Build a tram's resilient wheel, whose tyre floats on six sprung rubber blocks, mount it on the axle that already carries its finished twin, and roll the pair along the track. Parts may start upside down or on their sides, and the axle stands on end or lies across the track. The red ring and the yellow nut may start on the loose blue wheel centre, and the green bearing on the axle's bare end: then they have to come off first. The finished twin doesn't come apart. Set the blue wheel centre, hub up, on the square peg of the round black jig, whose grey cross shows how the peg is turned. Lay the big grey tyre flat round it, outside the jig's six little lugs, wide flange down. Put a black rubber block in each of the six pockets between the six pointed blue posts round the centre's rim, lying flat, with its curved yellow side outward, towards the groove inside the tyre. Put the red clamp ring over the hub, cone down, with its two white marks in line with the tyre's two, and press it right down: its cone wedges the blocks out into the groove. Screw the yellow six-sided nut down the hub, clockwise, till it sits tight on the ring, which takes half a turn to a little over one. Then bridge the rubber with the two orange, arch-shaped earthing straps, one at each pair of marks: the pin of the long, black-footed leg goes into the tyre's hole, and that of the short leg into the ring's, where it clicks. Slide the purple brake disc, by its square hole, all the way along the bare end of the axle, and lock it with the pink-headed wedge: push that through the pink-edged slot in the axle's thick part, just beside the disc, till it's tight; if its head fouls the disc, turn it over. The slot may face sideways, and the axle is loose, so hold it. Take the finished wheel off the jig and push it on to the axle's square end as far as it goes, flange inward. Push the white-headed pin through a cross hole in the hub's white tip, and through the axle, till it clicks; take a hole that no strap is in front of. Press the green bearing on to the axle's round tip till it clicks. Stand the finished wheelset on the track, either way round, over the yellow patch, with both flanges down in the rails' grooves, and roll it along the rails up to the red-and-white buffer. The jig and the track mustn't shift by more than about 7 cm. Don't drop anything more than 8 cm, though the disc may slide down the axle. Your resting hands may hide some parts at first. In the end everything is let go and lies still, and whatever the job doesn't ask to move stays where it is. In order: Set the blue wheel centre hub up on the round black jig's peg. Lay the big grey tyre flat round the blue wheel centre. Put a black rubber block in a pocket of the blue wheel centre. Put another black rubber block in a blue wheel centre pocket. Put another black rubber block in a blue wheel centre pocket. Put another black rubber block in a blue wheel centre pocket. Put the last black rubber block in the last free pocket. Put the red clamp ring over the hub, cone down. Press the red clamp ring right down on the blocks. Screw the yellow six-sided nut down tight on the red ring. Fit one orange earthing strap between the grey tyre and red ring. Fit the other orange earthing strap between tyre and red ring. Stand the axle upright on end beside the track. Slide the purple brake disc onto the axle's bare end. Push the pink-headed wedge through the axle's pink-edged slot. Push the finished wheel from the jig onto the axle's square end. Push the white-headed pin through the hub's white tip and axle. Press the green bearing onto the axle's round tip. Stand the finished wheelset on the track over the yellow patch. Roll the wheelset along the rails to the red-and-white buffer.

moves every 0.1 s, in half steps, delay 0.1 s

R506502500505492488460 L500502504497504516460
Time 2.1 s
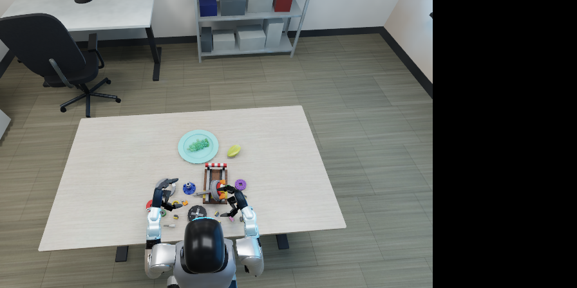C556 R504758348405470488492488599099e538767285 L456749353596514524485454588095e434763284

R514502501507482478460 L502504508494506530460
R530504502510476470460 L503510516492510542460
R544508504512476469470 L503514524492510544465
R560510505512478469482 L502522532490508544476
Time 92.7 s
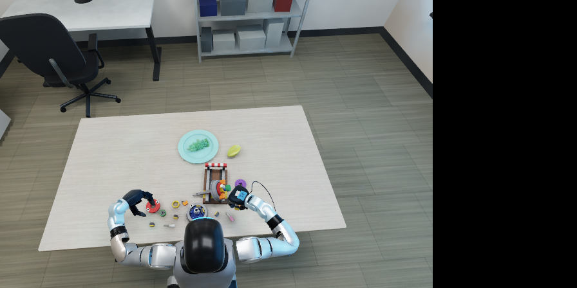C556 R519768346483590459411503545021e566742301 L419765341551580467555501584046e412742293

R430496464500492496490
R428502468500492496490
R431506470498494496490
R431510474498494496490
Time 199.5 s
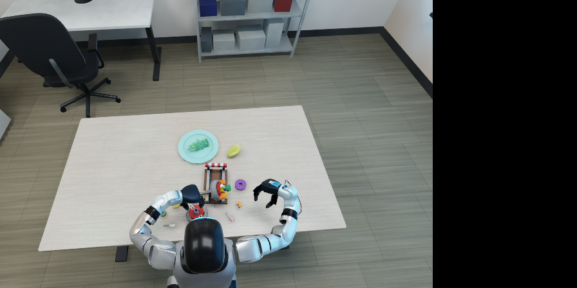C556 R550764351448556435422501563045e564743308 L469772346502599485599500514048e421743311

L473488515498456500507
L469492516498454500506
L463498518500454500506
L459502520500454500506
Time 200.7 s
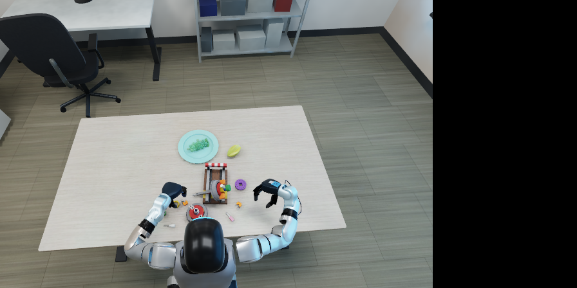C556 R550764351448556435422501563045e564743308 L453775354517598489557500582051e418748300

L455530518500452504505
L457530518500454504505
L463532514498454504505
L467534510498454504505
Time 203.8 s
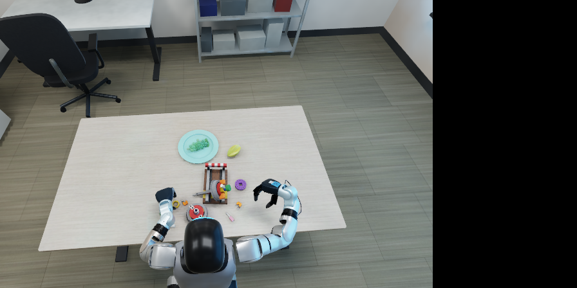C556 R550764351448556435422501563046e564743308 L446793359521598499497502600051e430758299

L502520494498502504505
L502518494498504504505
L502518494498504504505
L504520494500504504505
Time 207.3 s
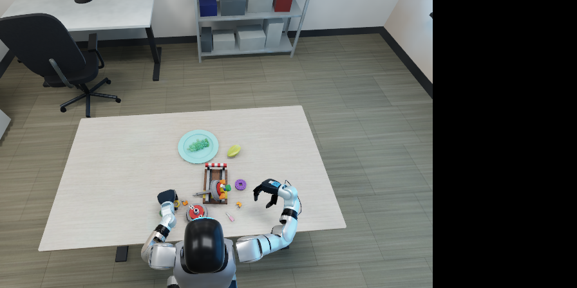C556 R550764351448556435422501563046e564743308 L446796358519598497499503600035e430759298

L537410488504512500490
L563400475504516498490
L586404462504516498490
L594414455504516500490
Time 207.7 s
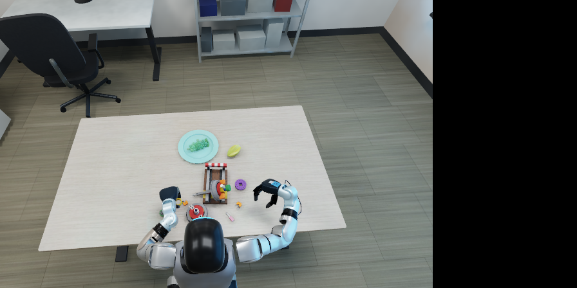C556 R550764351448556435422501563046e564743308 L454781355519598496507503600035e428756301

L586442456502514500490
L570466462502512500490
L556484469500508500490
L545486476502508500490e536520502
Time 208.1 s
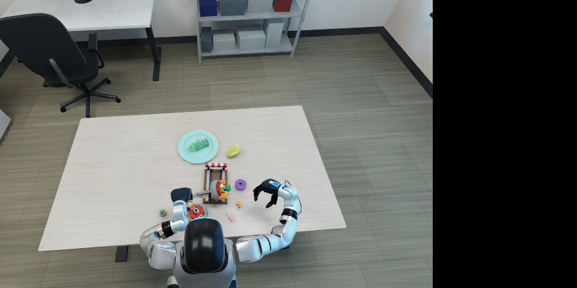C556 R550764351448556435422501563046e564743308 L468771348519598494517502599035e431754308

L529490485e531526488
L512504497
L502510506506500502490
L504518504
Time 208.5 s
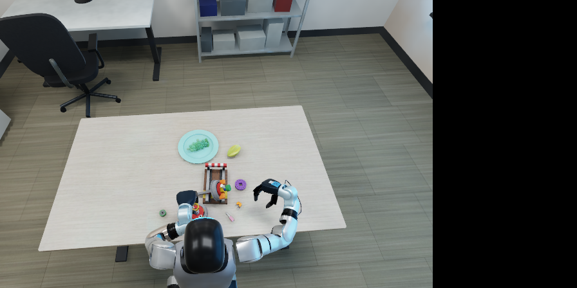C556 R550764351448556435422501563046e564743308 L474770345519598494520502598035e435757308

L506518500500504500490
L506518500
L506516498e509514480
L506516498502502500490e509514478
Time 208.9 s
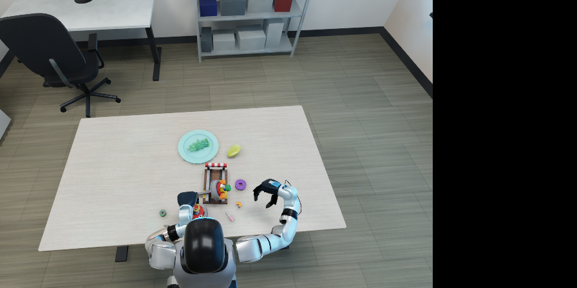C556 R550764351448556435422501563046e564743308 L474774344518598494522502598035e436758306

L504512502
L500504506
L502502504
hold
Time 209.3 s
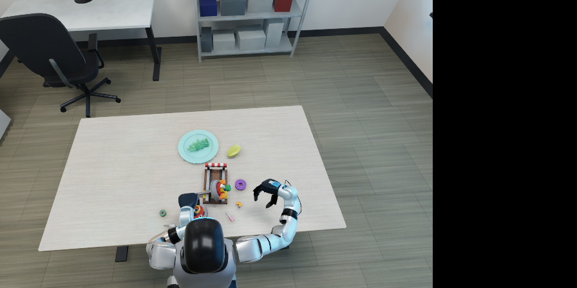C556 R550764351448556435422501563046e564743308 L475776344518598495523501597035e436760303

hold
hold
hold
L498500502498500500490
L494500500498498500490
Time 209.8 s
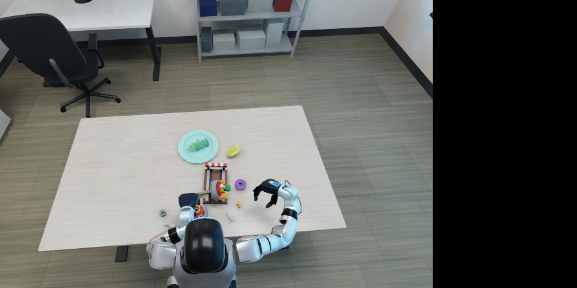C556 R550764351448556435422501563046e564743308 L475776344518598495523501597035e437760303

L496500500
hold
L498510500
L498518500
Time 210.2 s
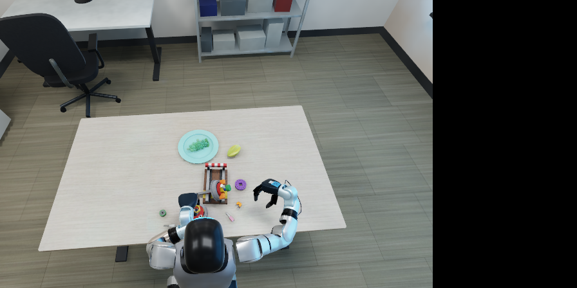C556 R550764351448556435422501563046e564743308 L475776344518598494522502597035e437760303

L500524500
L500522500
L500518500
L500518500
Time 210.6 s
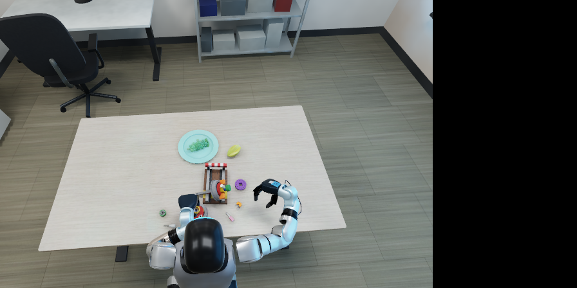C556 R550764351448556435422501563046e564743308 L474780344518598494522502598035e437761301

L500516500
L500518500
L500512500
L500506500
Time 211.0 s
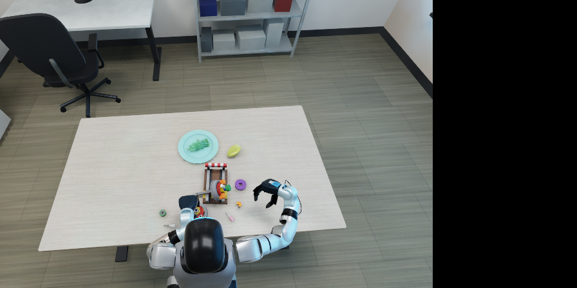C556 R550764351448556435422501563046e564743308 L474783344518598494522502598035e437761299

hold
hold
hold
L500504498498516502490
L498508496496530502490
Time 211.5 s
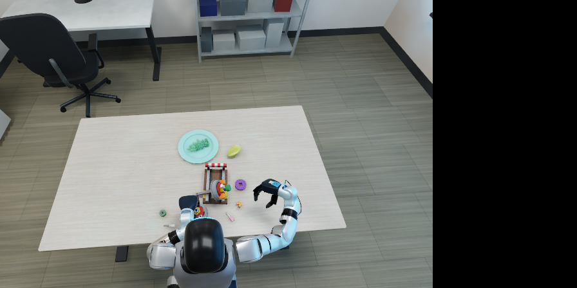C556 R550764351448556435422501563046e564743308 L474783344518598494523502597035e436761299

L500508494496540500490
L500510492494542500490
L500510492494542500490
L500510492494542500490
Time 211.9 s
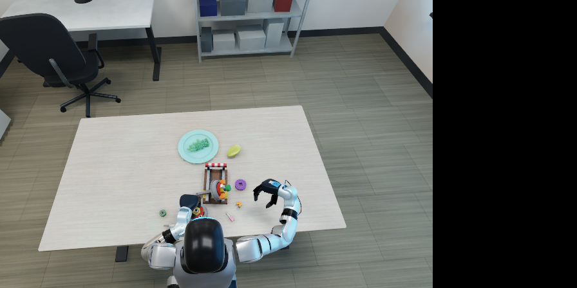C556 R550764351448556435422501563046e564743308 L474784344515598490544502590035e431759299

L498510492492542500490
L498510492492542500490
L498510492494542500490
L498510492494542500490
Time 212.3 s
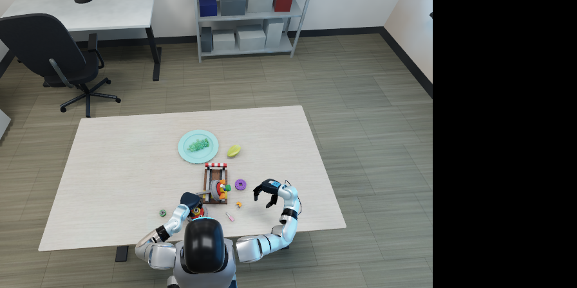C556 R550764351448556435422501563046e564743308 L473784344512598486566502575035e426755301

L498510492492542502490
L498510492492542502490
L496512492492542500490
L496512492494542500490
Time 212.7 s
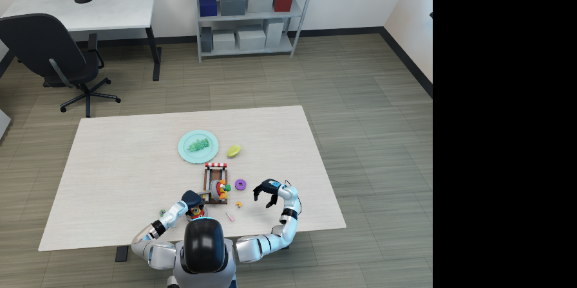C556 R550764351448556435422501563046e564743308 L472784344508598483583503555035e423751304

L496512492494542500490
L497512490494540500490
L497512490492540502490
L497512490492540502490
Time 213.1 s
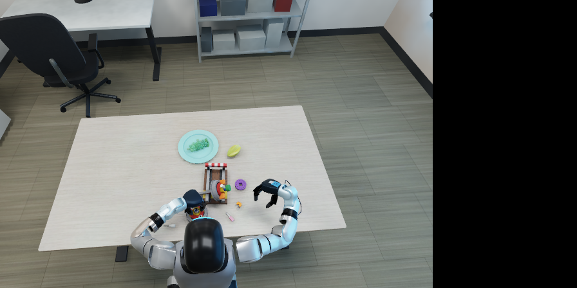C556 R550764351448556435422501563046e564743308 L472784344503598482595503531035e423747309

L497512490492540502490
L497512490492540502490
L495512490492542502490
L495512490492542502490
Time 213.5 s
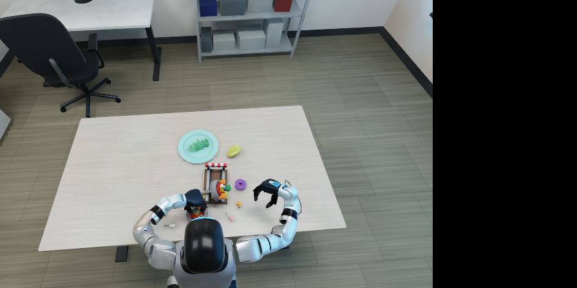C556 R550764351448556435422501563046e564743308 L471784345498598481600503506035e425743315

L495512490494542502490
L493512490494540502490
L493512490494540504490
L493512490494540504490
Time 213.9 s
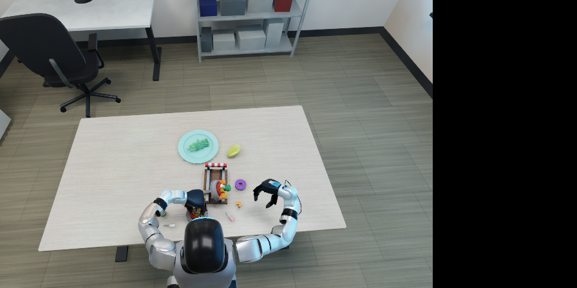C556 R550764351448556435422501563046e564743308 L471785345493598482598503479035e431740322

L493512490494540504490
L491512489494540504490
L491514489494540504490
L491514489494542504490
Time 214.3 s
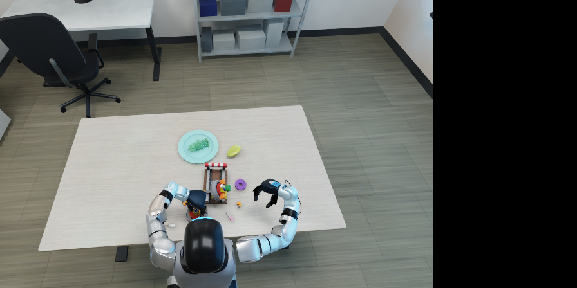C556 R550764351448556435422501563046e564743308 L471785346489598484589503455035e440736328

L491514489494542504490
L491514489496542504490
L491512489496526504490
L492512492496512504490
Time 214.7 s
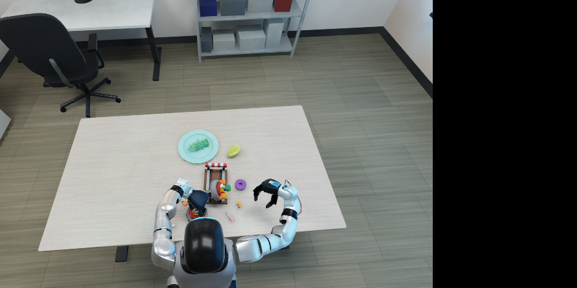C556 R550764351448556435422501563046e564743308 L471785346485598487575502434035e450732332

L495512490496502504490
L494510492496500506490
L497510490
L492512492498498506490
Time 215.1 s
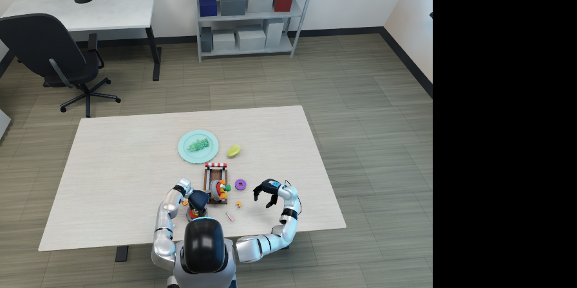C556 R550764351448556435422501563046e564743308 L471785346485598487573502432035e452732332

L494510492
L497510490
L495510490
L495510490
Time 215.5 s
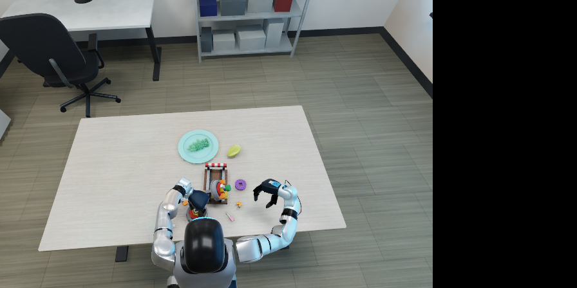C556 R550764351448556435422501563046e564743308 L471785346485598488573503431035e451732332

L494510492
L494510492
L494510492496498504490
L494510492
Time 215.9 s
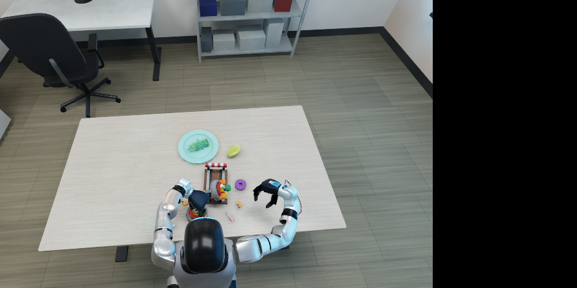C556 R550764351448556435422501563046e564743308 L471785346485598488573503432035e451732332

L494510492
L498506496498500502490
L502500498500500500490
L500500498500500500531
L502502498500500500531
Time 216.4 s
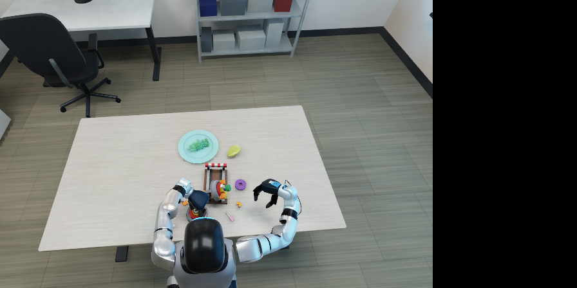C556 R550764351448556435422501563046e564743308 L471785346485598488572503431036e451732332

L502500498498498500523
L500496506502496500515
L498498508502496500511
L497498510504496500509
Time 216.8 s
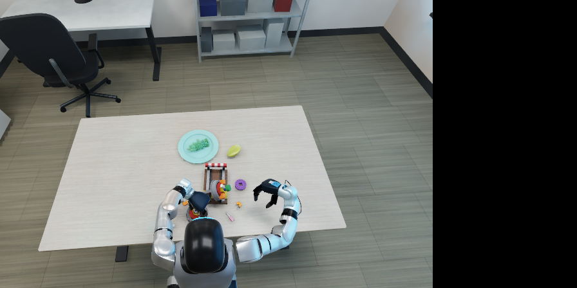C556 R550764351448556435422501563046e564743308 L471785345484598486572501430052e451733332

L497498510504496500508
L498498508504498500506
L497498510504496502506
L495498510504496502506
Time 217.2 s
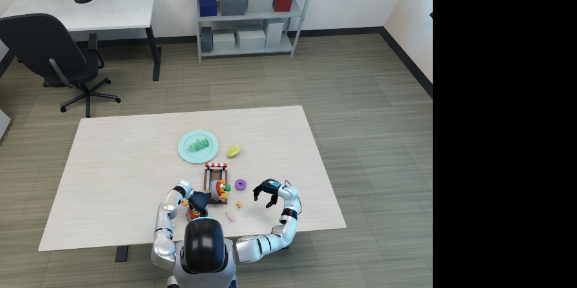C556 R550764351448556435422501563046e564743308 L471785345485598486572501430054e451733332

L497494510504482500506
L498490508504468500506
L500486508502458500506
L502482506502456500505
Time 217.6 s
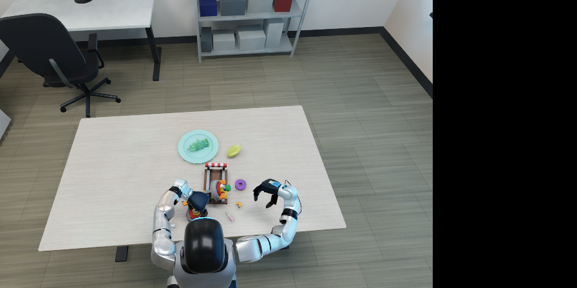C556 R550764351448556435422501563046e564743308 L471785345486598485579503439055e446734331

L508480508502456498505
L509478511502454496505e439510473
L511476515504454494505e445502475
L513480511502454494500
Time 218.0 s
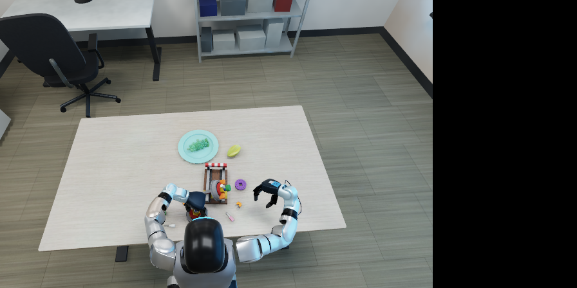C556 R550764351448556435422501563046e564743308 L470785344487598482592505462056e435738326

L516486503500456494500
L512484509502456494500
L511480515502454494500
L511480517502454494500
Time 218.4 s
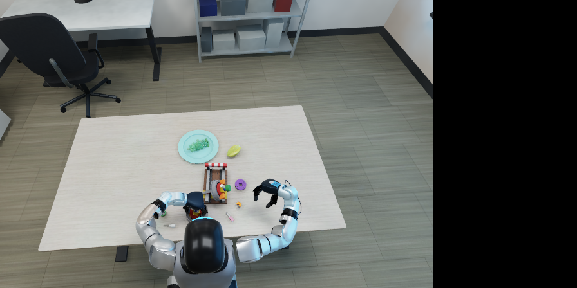C556 R550764351448556435422501563046e564743308 L471785343493598480599505486057e427740320

L509482514502454496500
L505482514504454496500
L503482514504454496500
L503482514504454496500
